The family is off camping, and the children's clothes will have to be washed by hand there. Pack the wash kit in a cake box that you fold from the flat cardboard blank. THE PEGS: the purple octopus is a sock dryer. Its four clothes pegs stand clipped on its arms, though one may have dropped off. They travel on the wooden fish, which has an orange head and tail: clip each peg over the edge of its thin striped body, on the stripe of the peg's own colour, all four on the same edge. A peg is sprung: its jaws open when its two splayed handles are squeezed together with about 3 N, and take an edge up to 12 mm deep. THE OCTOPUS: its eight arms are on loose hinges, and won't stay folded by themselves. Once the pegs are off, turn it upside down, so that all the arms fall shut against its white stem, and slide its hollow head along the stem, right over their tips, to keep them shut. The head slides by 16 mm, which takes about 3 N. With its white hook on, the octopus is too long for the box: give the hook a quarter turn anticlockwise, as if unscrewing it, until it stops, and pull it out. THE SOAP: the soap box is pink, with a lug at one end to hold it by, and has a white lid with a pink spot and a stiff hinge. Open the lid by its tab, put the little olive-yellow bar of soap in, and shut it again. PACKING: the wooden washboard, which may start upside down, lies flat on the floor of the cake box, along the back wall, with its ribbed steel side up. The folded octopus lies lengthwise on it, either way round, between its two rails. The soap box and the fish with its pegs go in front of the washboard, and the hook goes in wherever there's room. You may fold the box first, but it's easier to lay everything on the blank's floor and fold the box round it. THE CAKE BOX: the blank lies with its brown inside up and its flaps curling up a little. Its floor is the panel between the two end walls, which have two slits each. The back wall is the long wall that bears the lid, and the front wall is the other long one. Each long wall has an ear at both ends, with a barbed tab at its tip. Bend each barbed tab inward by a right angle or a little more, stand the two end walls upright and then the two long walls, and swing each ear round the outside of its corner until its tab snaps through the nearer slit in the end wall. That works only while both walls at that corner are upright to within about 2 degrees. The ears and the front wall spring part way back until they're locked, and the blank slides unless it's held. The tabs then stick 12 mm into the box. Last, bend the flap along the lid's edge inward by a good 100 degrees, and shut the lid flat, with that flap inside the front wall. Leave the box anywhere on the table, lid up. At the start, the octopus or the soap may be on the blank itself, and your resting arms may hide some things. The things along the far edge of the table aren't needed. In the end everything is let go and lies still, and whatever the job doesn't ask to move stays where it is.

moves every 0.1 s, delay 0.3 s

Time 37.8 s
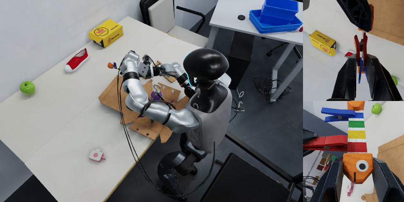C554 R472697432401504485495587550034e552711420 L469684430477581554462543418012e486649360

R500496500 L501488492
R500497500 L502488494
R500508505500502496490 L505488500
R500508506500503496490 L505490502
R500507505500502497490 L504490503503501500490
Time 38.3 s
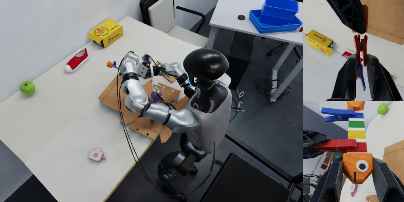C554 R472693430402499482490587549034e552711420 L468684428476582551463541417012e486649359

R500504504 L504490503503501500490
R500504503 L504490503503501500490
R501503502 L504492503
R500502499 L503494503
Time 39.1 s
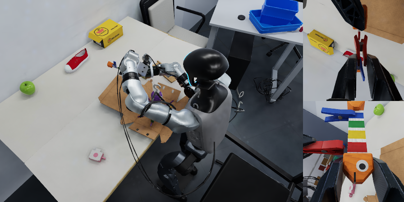C554 R472695432401502485494587549034e552711420 L469682428476582552463542417012e486648358

hold
hold
hold
L502503501499501499490
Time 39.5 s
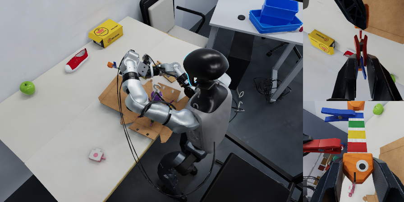C554 R472695432401502484494587549034e552711420 L469681428477582552463542417012e486648358

L504506502498502499490
L504507502498502499490
L502509502
L500511503
L499512503
L497510502
L497508500
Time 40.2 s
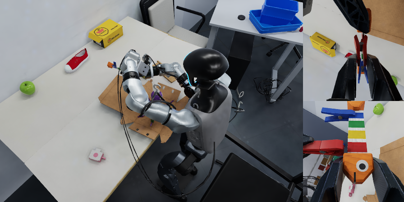C554 R472695432401502484494587549034e552711420 L471682429479582552461542418012e486649359

R500498499 L497507499
R500498498 L497507499
R500498498 L497507499
R500498498 L497507499
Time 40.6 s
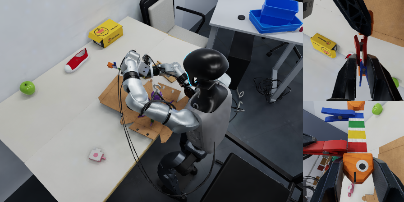C554 R472696432401503485495587550034e552711421 L471683430479582553461543418012e486649360

R500497498 L497506498
R500496498 L497505498
R500496498 L498504498
R500495498 L498503498
R500495498 L499503498
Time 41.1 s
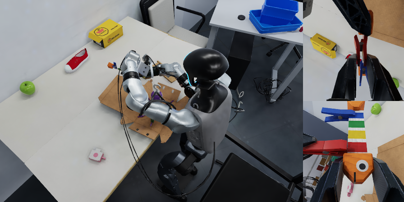C554 R472697432401504485496587549034e552711420 L471684430479582553461543418012e486650360

R500496498 L499503499
R500496499 L499503499
R500496499 L499502499
R500496499 L499502499
R500496499 L499502499
R500496499 L500503499
R500497499 L500503499
R500497499 L500503499
R500497499 L500503499
R500497499 L500503499
R500497499 L500503499
R500497499 L500503499
R500498499 L500503499
R500498499 L500503499
R500498499 L500503498
R500498499 L500503498
R500498499 L500503499
L500503499
L500503499
L500503499
L500503499
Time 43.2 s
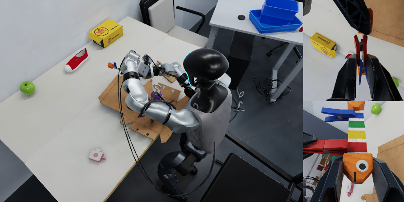C554 R472696432401504485496587550034e552711421 L470684430479582553461543418012e486649360

L500504499
L500504498
L499503497
L499503495
L499503494
L499504495
L499504497
R499501502 L499504498
R499501502 L499505498
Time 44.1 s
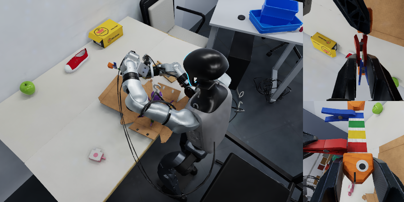C554 R472696432401503484495587549034e552711421 L470684429479582554461543419012e486649359

R500501502 L499505498
L500505497
L499505497
L500505497
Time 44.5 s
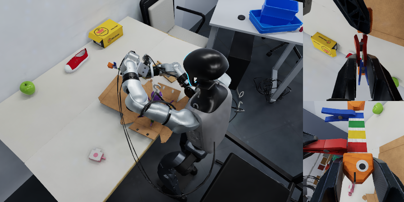C554 R472696432401503484495587549034e552711421 L470683429479581554461544419012e486649359

L499505497
L500505497
L499505497
L499505497
L500505497
L500501495
L500497493
R500503501 L501497494
R500515506500503494490 L503496498
R500515506500503494490 L503496499
R500514507500503495490 L503496499
R500513507500503495490 L503496499
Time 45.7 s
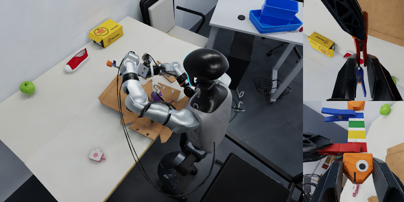C554 R472692430402497481488586549034e552711420 L469684428478583552462542418012e486649358

R501512506500503495490 L503496500
R501511506500503496490 L503496500
R501510506500503496490 L503496500
R500495496500498503490 L502495503
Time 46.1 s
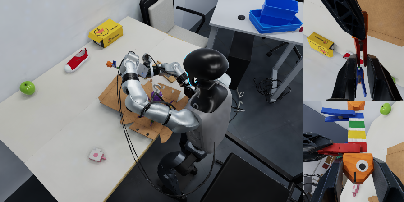C554 R472692430402498481488586549034e552711420 L469684428478583551462541417012e486649358

R500493493500497503490 L502496503
R500494494500497502490 L501497503
R499496495 L501499502
R499496496
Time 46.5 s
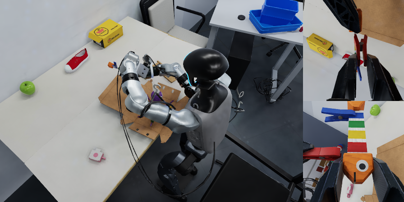C554 R472697433401503486496587549034e552711420 L470684427478584551462540417012e486649358

R500498498
R500499499
hold
hold
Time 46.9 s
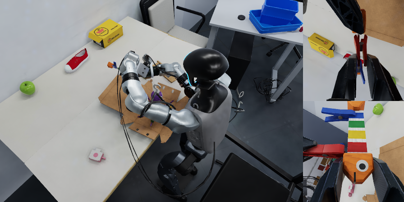C554 R472695432401502485494587549034e552711420 L470683427479583551462541417012e486649358

hold
L498499502
L496497504
L496500504
L497504503
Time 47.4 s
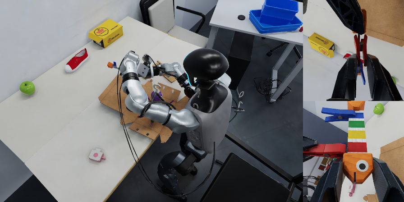C554 R472695432401502484494587549034e552711420 L470683427478583551462541417012e486649358

L498505502
L497508501
L497509502
L497509501
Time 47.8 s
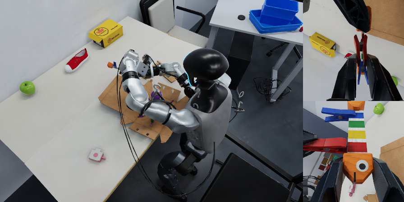C554 R472695432401502484494587549034e552711420 L470683429479583552461542418012e486649360

R500498499 L497508500
R500498498 L497507499
R500498498 L497507499
R500498498 L497507498
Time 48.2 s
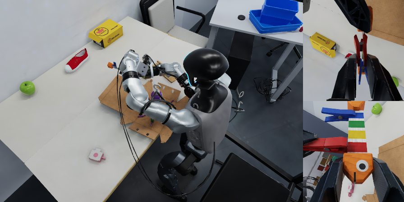C554 R472696432401503485496587549034e552711420 L469683430479582553461542418012e486649361

R500498498 L497507498
R500497498 L498506498
R500497498 L498505498
R500496498 L498505498
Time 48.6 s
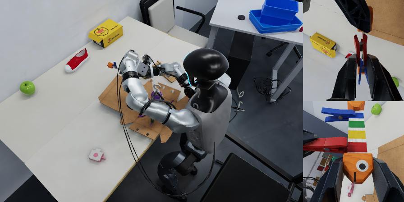C554 R472696432401504485496587549034e552711420 L469684430479582553461543418012e486650361

R500496498 L498504498
R500496498 L498504498
R500496498 L498504498
R500496499 L498504498
R500496499 L498504498
R500497499 L498504498
R500497499 L498504498
R500497499 L498504498
R500497498 L498504498
R500497499 L498504498
R500497499 L498504498
R500497499 L498504498
R500498499 L498504498
R500498499 L498504498
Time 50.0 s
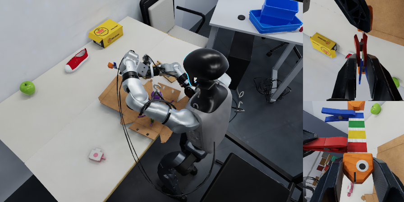C554 R472697433401504485496587549034e552711421 L469684431479582553461543419012e486650361

R500498499 L498502495
R500498499 L498499492
L498500493
L499502495
R499502501 L499503497
R499502501 L499503497
R499502501 L499503497
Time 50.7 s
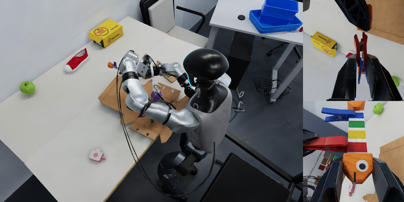C554 R472696432401502484494587549034e552711421 L469683430479582554460543419012e486649360

R499502501 L499503497
R499501502 L499503497
R500501502 L499503497
R500502502 L499503498
R500501502 L500503498
L500503498
L500503497
L500503497
L500503497
L500502496
L499502496
R500506502500502497490
R501512505500503495490 L501497500
